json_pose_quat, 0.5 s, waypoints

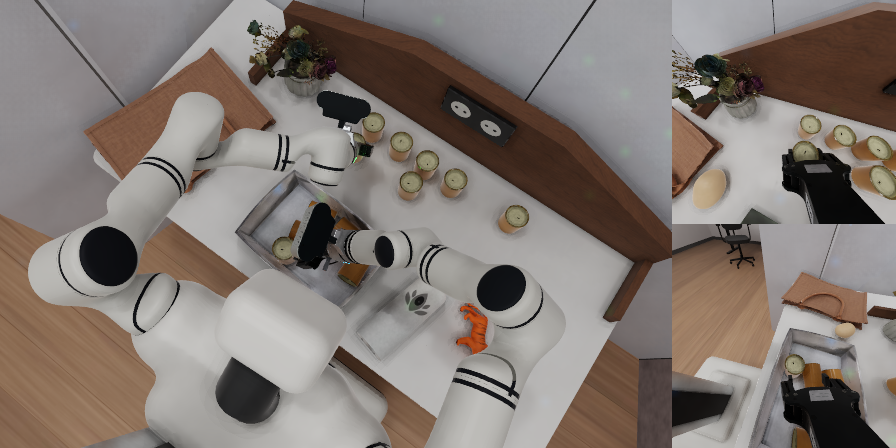R 229 133 115, -10 53 -84, 96 27 5, 59. L 482 192 78, 47 17 -86, 34 -94 0, 51. Camera 76 -66 1118, 22 17 -96, 59 -81 -1
{"right": {"position": [0.229, 0.133, 0.115], "rotation": [0.209, -0.572, -0.770, -0.190], "gripper": 0.059}, "left": {"position": [0.482, 0.192, 0.078], "rotation": [0.043, -0.951, -0.166, -0.256], "gripper": 0.051}}

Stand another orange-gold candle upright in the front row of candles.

{"right": {"position": [0.221, 0.143, 0.118], "rotation": [0.226, -0.497, -0.826, -0.141], "gripper": 0.060}, "left": {"gripper": 0.037}}
